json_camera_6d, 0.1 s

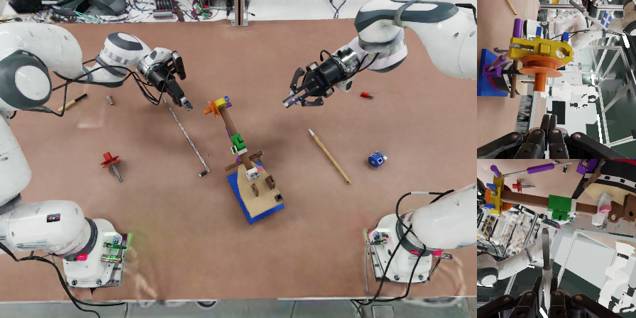R 149 -167 831, -82 57 -5, 57 82 9, 10. L -168 -174 934, 67 70 -25, 3 -36 -93, 1. Camera 1042, -1 -34 -94
{"right": {"position": [0.149, -0.167, 0.831], "rotation": [-0.093, -0.050, 0.994, 0.567, 0.818, 0.094], "gripper": 0.010}, "left": {"position": [-0.168, -0.174, 0.934], "rotation": [0.738, -0.620, 0.265, 0.032, -0.360, -0.932], "gripper": 0.001}}

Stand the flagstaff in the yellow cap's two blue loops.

{"right": {"position": [0.109, -0.178, 0.838], "rotation": [-0.109, 0.045, 0.993, 0.545, 0.838, 0.021], "gripper": 0.000}, "left": {"position": [-0.168, -0.175, 0.934], "rotation": [0.737, -0.621, 0.265, 0.033, -0.359, -0.933], "gripper": 0.000}}
